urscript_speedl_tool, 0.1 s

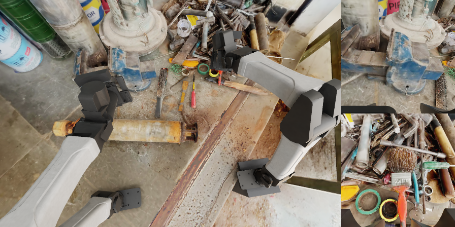R 241 553 454, 26 66 71, 97 -15 -21, 45. L -211 496 279, -13 43 89, 98 -10 19, 74. Camera 663, 0 94 35, 100 0 0

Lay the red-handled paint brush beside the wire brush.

speedl(in_tool([0.000, 0.000, 0.000, -0.01, 0.02, -0.03]), a=5) # right
rq_move(102) # right
speedl(in_tool([0.000, 0.000, 0.000, 0.00, 0.00, 0.00]), a=5) # left
rq_move(1) # left
